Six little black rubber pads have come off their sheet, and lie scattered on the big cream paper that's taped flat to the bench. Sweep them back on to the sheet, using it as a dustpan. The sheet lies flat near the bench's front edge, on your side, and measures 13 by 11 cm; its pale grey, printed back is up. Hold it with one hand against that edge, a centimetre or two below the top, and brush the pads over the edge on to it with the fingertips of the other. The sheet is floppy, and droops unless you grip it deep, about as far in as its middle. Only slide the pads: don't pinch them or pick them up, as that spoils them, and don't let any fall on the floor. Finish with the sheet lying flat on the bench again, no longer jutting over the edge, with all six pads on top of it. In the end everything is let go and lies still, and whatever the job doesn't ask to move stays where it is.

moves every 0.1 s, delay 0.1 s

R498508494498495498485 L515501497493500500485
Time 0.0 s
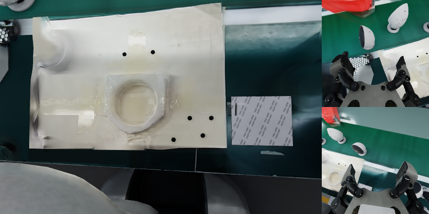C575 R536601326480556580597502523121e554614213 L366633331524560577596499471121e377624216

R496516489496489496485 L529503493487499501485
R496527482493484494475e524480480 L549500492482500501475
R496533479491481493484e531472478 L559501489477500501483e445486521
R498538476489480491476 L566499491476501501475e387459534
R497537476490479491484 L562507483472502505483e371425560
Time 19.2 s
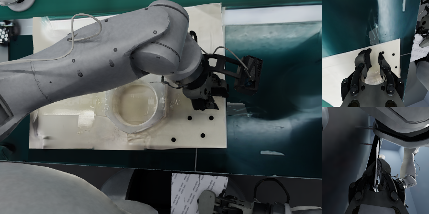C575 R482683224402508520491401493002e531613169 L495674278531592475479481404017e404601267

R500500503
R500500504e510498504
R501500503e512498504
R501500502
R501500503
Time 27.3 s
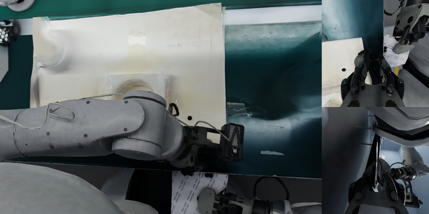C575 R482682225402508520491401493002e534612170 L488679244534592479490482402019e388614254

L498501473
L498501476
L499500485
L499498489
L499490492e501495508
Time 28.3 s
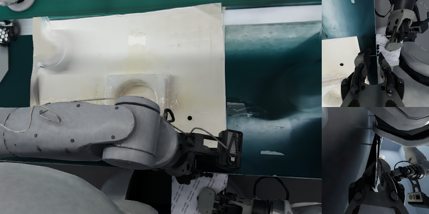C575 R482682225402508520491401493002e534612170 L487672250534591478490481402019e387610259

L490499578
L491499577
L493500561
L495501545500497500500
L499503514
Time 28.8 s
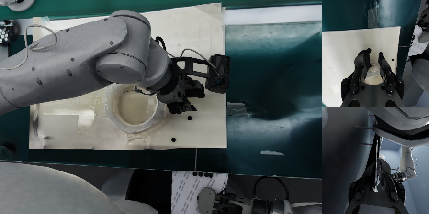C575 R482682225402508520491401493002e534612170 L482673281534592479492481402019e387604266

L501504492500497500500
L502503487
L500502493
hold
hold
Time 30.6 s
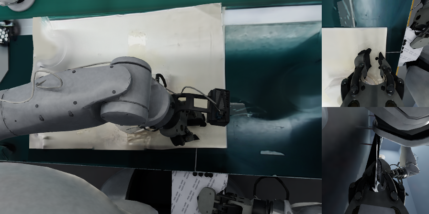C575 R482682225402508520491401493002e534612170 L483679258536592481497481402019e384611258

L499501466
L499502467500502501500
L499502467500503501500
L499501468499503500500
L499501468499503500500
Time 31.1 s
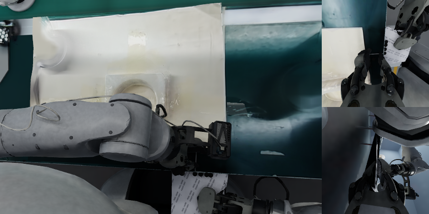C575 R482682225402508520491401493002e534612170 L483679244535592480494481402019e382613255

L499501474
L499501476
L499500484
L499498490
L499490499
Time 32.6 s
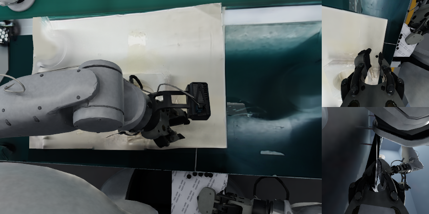C575 R482682225402508520491401493002e534612170 L475672263538592487511481402019e374609259

L498503497e499497503
Le500497504
hold
hold
hold
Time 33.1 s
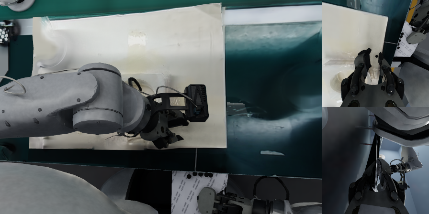C575 R482682225402508520491401493002e534612170 L475673262538592486511481402019e373608259

L498510496
L496519493500499500500
L496519492
L498513494
L502506492500493500500
L504502487500486500500
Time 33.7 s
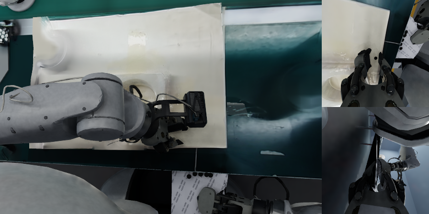C575 R482682225402508520491401493002e534612170 L474679260538592489516482403019e372611255

L506501481499479500500
L507501480499475500500
L510501476498486500500
L512501472498497500500
L510501474499514500500e511504498
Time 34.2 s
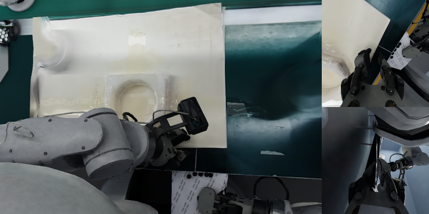C575 R482682225402508520491401493002e534612170 L478679251540592500543481412019e374615249

L509501473500528500500e512498507
L506502478500527500500
L504501479500524501500
L501501480500515501500
L501501481500507500500
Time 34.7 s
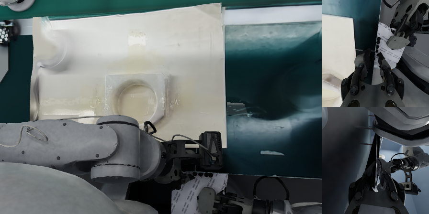C575 R482682225402508520491401493002e534612170 L480679239536592483503481402019e378615251

L501500486
L501498489
L501490492
L501483496
L503480516500502500500
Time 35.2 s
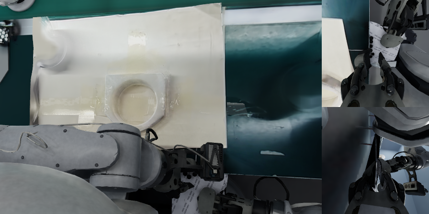C575 R482682225402508520491401493002e534612170 L480675236535592481500480402019e380613254

L504481537501502500500
L508483543501507499500
L510485539501513499500e516478531
L512485536501514500500e520475532
L511486536502515500500
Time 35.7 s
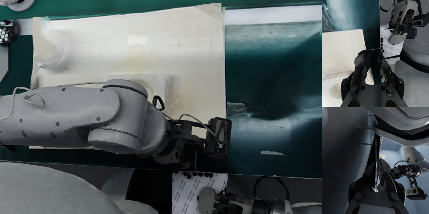C575 R482682225402508520491401493002e534612170 L483668252533591476484480403019e384607262

L509488530501513500500
L509489528501510500500
L507492520500507500500e514481516
L506493514500505500500e510481515
L501498508501503501500
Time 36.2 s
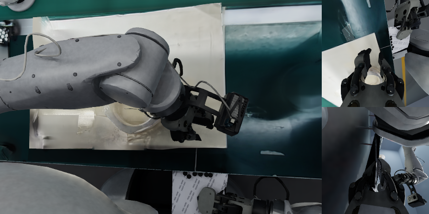C575 R482682225402508520491401493002e534612170 L487664262528591471467480408019e391599271

L501499503
hold
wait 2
R501500497
R502499494
R504494495499501500499
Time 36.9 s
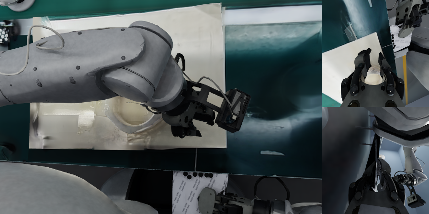C575 R482682225402508519491401493002e535611169 L487663263527592471466481408019e392596273

R506488496498501499499 Le500492506
R511481496e528478492 Le500491507
R514478495498499498499e537472493
R519477497497498497499
R520477502497499497499
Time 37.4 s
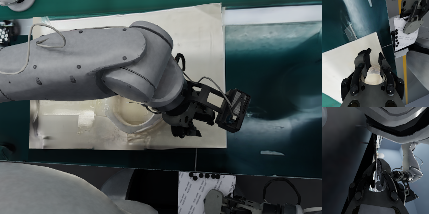C575 R488673225403510521489401496002e542604167 L487663263527592471466481408019e393594274

R525486518497499497499e531484511
R527494530497499497499e533492524
R529499536497499496499 L506502495500503500500e508493504
R529500537497499496499 L512504491500506500500e516493503
R529500537497499496499 L519505486500510500500
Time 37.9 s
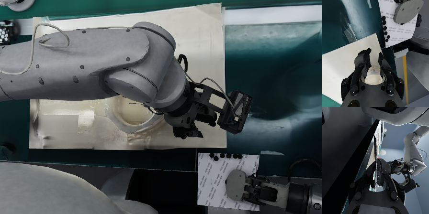C575 R501668239403515520485401501002e555599175 L489664261526592470463481409019e396593274

R529500539498500496499e523497533 L523506483500511500500
R527503536498500495499e522495533 L525506482500512500500
R527506531497499494499 L524508482500511500500
R520511523497500492499 L521512485500508500500
R514515516498500491499 L519516487500505500500
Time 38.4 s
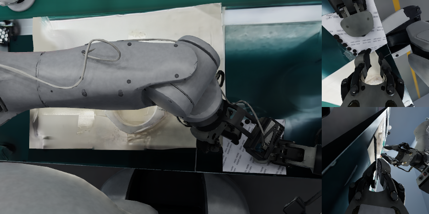C575 R513670256405525520476403506002e563599187 L500668253521591465446481418019e410593271

R507514506498500490499e509492508 L514517491
R504511502498500490499e511487504 L510515492
R501507496498498492499 L506512495
R500505496498499495499 L505508496
R501503497 L503504497
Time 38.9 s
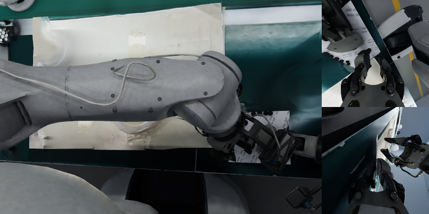C575 R515674258409538519463408508002e566596189 L505674250520592465445481419019e417594266

R501502497 L501502498
R501501498
R501501498
R501501498
R501502498
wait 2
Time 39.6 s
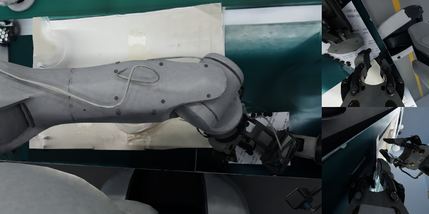C575 R515675258410539518462408509002e566596189 L506675250520592465445481419019e418594265

hold
L500507500
L500514500
L499513500
L499509500
R500501501500500494514 L498506501
R500504501499500488508 L497505501
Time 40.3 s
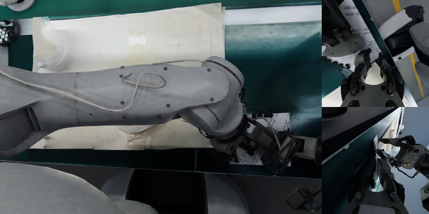C575 R515676257411542519459409510004e567594189 L506679250520591465445481419018e419595264

R500503500498499486512 L498503500
R499504498497499486506 L498502500
R506501497498499492505 L498502501
R512499495e511484509 L498502501
R521500495e511484511 L498502500
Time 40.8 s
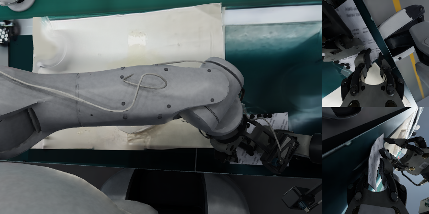C575 R517677258419557517445418512016e570588188 L506679250520591465445481419018e420595264

R527502493 L498502500
R528502493 L498502501
R528502495 L498502501
R528501495 L498502500
R529501495 L498502500
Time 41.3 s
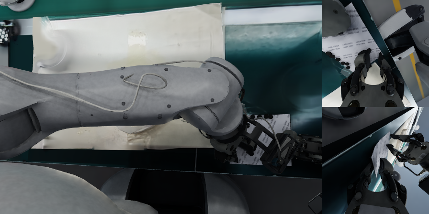C575 R530677254419557516444418512016e573582191 L506679250520591465445481419018e419595265

R528496495 L497489501
R527492495e507485506 L496476502
R520482496500500499523e509476505 L479466514500500500513
R514474496500499499523 L461465525501500500513
R507473496500499500530 L448468535501499500523
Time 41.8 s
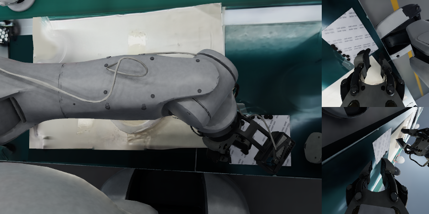C575 R541670253420557517444418512036e575576191 L498668254518592465444480419029e410592270

R505478495499499500517 L447468533500499499517
R503484497499500500516 L452472530501499499520
R502488499500501500508 L459476526501500499512
R501494499500501500505 L472482518500500500511
R500498499 L480487515500499500506
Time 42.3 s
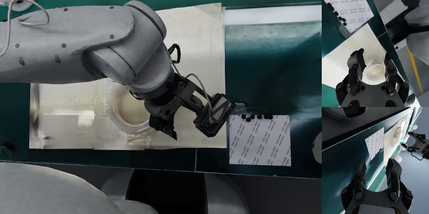C575 R543662252420558517444418512059e575572187 L476656267519592465445480419056e389586279

L491492507e490487506
L496496504e496490505
L498499501
hold
hold
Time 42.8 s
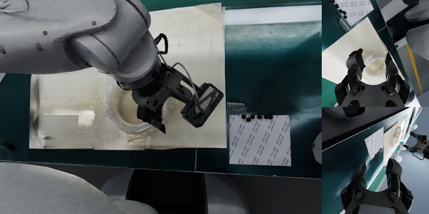C575 R542662252420557517444418512059e575572187 L474655268519592465445481419059e385583281

hold
hold
hold
hold
hold
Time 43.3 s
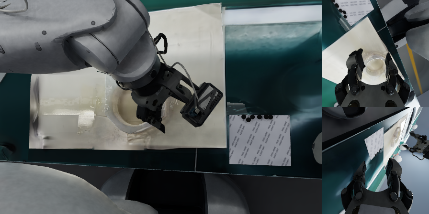C575 R542662252420557517444418513059e575572187 L474655269520592465445481419059e385582281

hold
hold
hold
hold
hold
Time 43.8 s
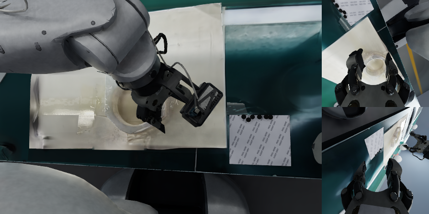C575 R542662252420558516444418512059e575572187 L474655269520592465445481419059e385582281

done
